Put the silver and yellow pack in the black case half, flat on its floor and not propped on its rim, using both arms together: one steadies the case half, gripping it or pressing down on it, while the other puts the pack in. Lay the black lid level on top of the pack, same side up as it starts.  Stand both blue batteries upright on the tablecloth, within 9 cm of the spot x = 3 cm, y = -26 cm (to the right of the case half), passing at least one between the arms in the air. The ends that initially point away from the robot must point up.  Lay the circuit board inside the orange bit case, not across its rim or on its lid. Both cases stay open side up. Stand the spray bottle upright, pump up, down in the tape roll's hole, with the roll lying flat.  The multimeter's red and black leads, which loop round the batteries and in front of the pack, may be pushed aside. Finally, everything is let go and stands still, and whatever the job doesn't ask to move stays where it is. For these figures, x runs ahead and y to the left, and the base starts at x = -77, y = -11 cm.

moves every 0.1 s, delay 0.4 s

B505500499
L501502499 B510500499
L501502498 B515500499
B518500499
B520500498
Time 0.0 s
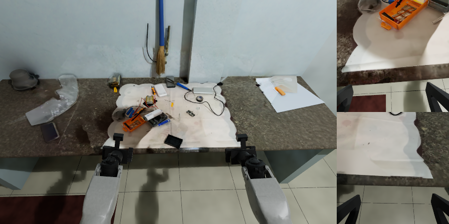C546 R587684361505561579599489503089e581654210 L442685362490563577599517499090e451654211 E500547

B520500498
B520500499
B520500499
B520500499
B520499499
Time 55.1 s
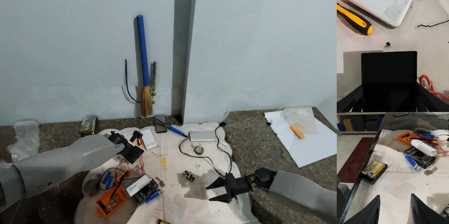C546 R540676306407533485484502599038e653606242 L455696362519594527582500442061e388598268 E500547

L508500472499512500490e492488496
L509496476500511500490
L511492477503513500490
L510495476501512500490
L510500472499512500490
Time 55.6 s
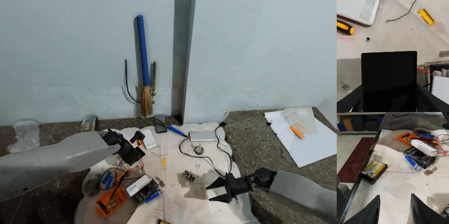C546 R540676306407533485484502599039e653606242 L461687347525595521566499425061e380589264 E500547

L511500470500514500490e495502489
L509499473501512500490e495504487
L510499472500511499490
L511504462498514500490
L510501470500513500490
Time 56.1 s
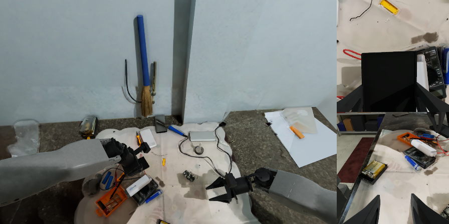C546 R540676306407533485484502599039e653606242 L467685336529594517547501412061e377586262 E500547

L511498473500512499490e497505489
L512495474501514499490e497507488
L510499474501512500490
L511506460497512500490
L512503463499514500490
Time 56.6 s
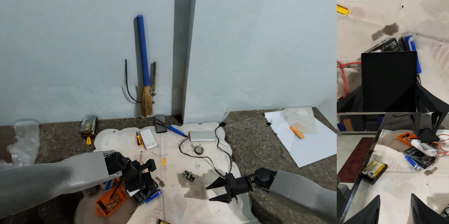C546 R540676306407533485484502599039e653606242 L473686322532594510526501404061e376587259 E500547

L511498474500513500490e500507491
L512496475500512500490e500510490
L514499470501514499490
L512505462498513500490
L513502464498513500490
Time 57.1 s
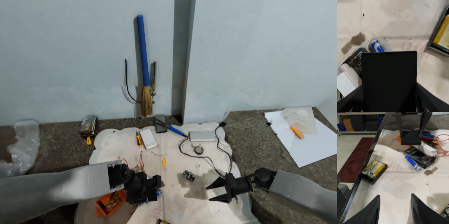C546 R540676306407533485484502599039e653606242 L479686307534594501503500400061e375590256 E500547

L514498472501515500490e503511493
L515497477500513499490e504513491
L517504473500512499490
L516512464497512500490
L514507475498508499490
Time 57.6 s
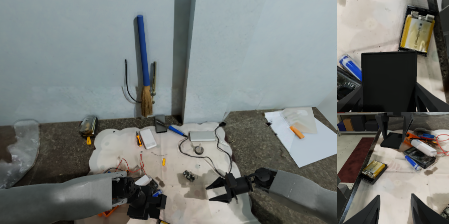C546 R540676306407533485484502599039e653606242 L484687293532595494480501402061e376593254 E500547

L513506490500504499490e507516493
L511510496e508518490
L510514491
L509516482
L506509490
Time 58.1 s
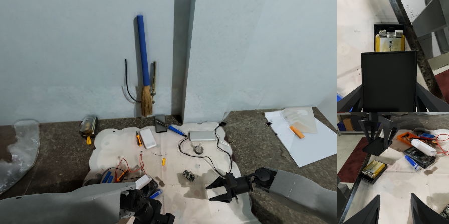C546 R540676306407533485484502599039e653606243 L490690284531594490465501406061e379599253 E500547

L504506499
L504505501e504508494
L504505500e504508493
L504507494
L503507491
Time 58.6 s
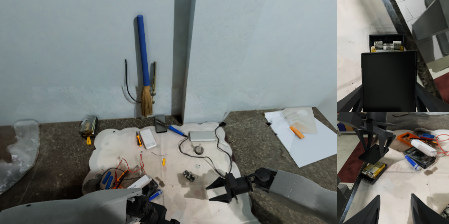C546 R540676306407533485484502599039e653606243 L494696281532594488465500407061e382605251 E500547

L502503496
hold
hold
hold
hold
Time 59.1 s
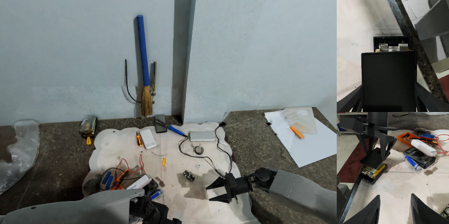C546 R540676306407533485484502599039e653606243 L496698281532594489465501406061e384608250 E500547

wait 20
L502501498
L505503497500499499490
L510508494
L513511491
L510510493
L506507496
L501504500e502505494
L499503501e501504494
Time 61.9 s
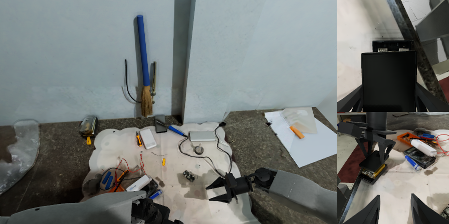C546 R540676306407533485484502599039e653606243 L499701280532594490466501406061e385610250 E500547

L500501498500499500516
L501500498500500500516
L501498500500500500512
L501498500
L500498500
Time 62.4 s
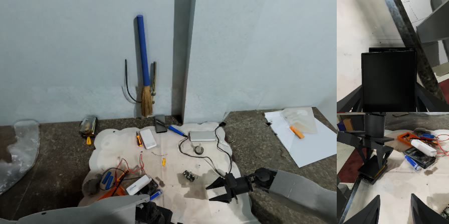C546 R540676306407533485484502599039e653606243 L500704279532594490466502406063e388613249 E500547

L500498500
L500490501
L499483501
L494472503
L489465507
L479472516500491500500
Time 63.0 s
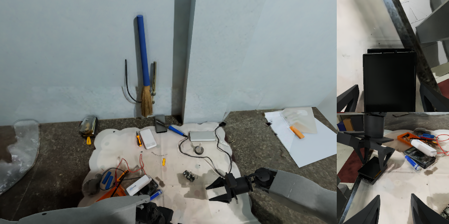C546 R540676306407533485484502599039e653606243 L500704279532594490467501406075e387612249 E500547

L474483518499483499500
L468493515499480500494
L463500507497480501494
L464500508496481500492
L465498513497481499500
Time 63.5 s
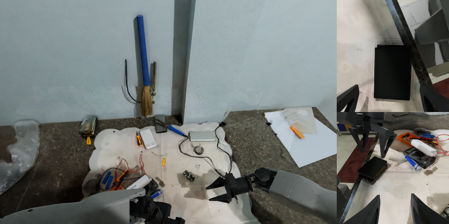C546 R540676306407533485484502599039e653606242 L497690285536593494477503403075e382607246 E500547

L465499514498481500494
L464499514498480500500
L464500512497480500494
L463500510497481500500
L464499512497481500494
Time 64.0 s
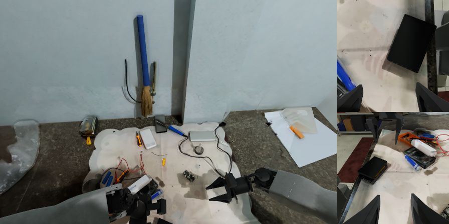C546 R540676306407533485484502599039e653606242 L482689291538592503511498401064e374602235 E500547

L464499513497481500500
L464499513497481500494
L465499513497481500500
L465499513498481500494
L465499513498481500500
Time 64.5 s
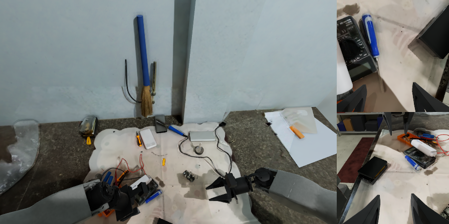C546 R540676306407533485484502599039e653606242 L466688300538592512544493411054e369596227 E500547

L465499512497481500494
L465498514498481500500
L466497515498480499495
L466497515498480499500
L465498514498481500494
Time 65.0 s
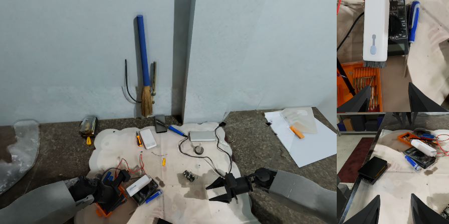C546 R540676306407533485484502599039e653606242 L451688307534592520572488431045e366592222 E500547

L466497515498481500500
L469499515498481500494
L471501516499481500500
L479511516499485499500
L485519516499490499500
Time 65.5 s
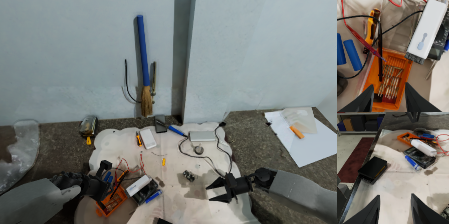C546 R540676306407533485484502599039e653606242 L437687314528592527589485458037e364589220 E500547

L494513511500495500500
L504512509
L506513507
L504515508e507510508
L506512506e506508508
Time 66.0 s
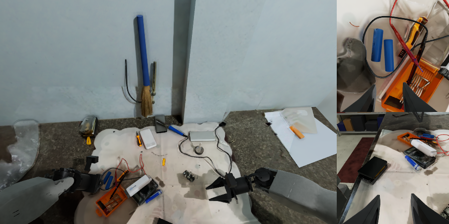C546 R540676306407533485484502599039e653606242 L424693322520593531597484483033e366591220 E500547

L504507509
L501500510
L502501506
L502503504
L502504505
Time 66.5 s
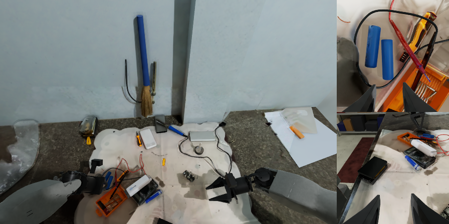C546 R540676306407533485484502599039e653606242 L426700323521593530597484483033e369597222 E500547

L503504505
L503504504
L502503503
L501500502
L501498502e499495504
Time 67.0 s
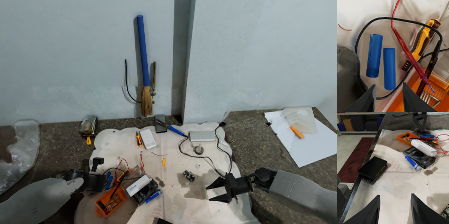C546 R540676306407533485484502599039e653606242 L426702326521593531597484483033e370600223 E500547

L500497502
L499496504
L498495504
L499498501
hold
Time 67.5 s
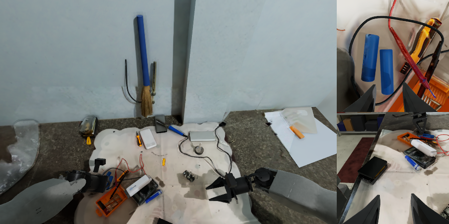C546 R540676306407533485484502599039e653606242 L428705325522593530597483483033e371601224 E500547

hold
hold
hold
hold
hold
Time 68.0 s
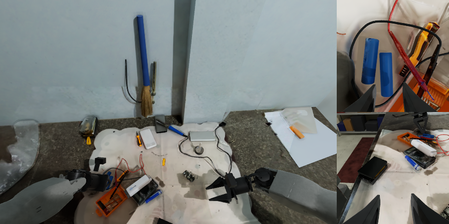C546 R540676306407533485484502599039e653606242 L428703327521593531597483483033e371601225 E500547

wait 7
L500498500
hold
hold
hold
hold
hold
L500500500500499500495
L499502501500499500495
L499505502500498500491
L500506503500497500494
L503505502
L505505502
L504506503
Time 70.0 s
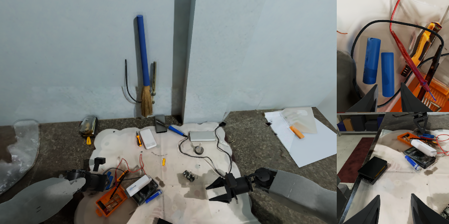C546 R540676306407533485484502599039e653606242 L426704327521593532597484484025e371601225 E500547

L503506503
L505506502
L505506503
L504506502
L503506502
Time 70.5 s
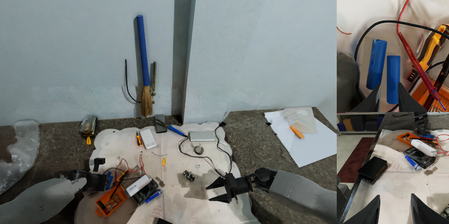C546 R540676306407533485484502599039e653606242 L426707328520593532598483487022e372603225 E500547

L503506502
L503506503
L503506503
L503503502
L500500500
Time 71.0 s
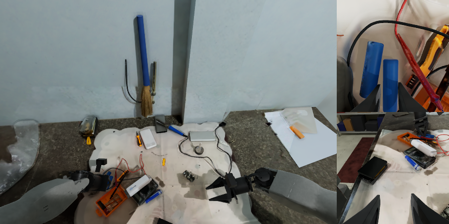C546 R540676306407533485484502599039e653606243 L427710329521593532598483487022e374605226 E500547

hold
hold
hold
L500500501500500500487
L500500501500500500487
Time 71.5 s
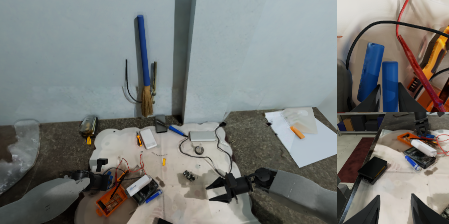C546 R540676306407533485484502599039e653606242 L428711329521593531597482486022e375606227 E500547

L500500500500500500491
L500500499499500500491
L500500500499500500491
L500493500
L500487500
L502473499501502500490
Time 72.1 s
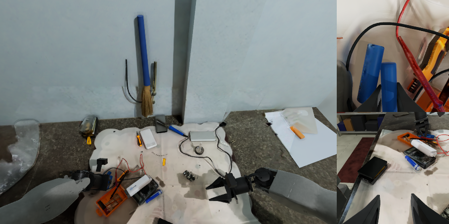C546 R540676306407533485484502599039e653606242 L428711330521592532597482486018e374606227 E500547

L505461499503504498490
L500469501503503499490
L503472500504505498490
L511468497505508496490
L519460496506511495490
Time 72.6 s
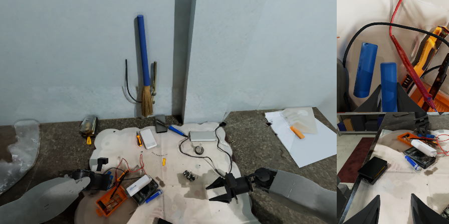C546 R540676306407533485484502599039e653606242 L430705329522592532597482484018e373603226 E500547

L508473497504507497490
L512477497505507497490
L522476495507510496490
L527475494507511495490
R492493505 L528480493507512494490
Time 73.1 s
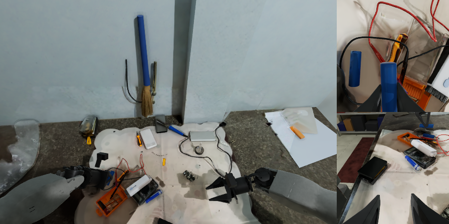C546 R540676306407533485484502599039e653606243 L434691328531588535593479471018e368595224 E500547

R485487510 L532484493509515494490
R487488508 L520490495506509496490
R480485510 L521491495504507496490
R474485512 L526492496506509496490
R468482515 L531491495507511495490
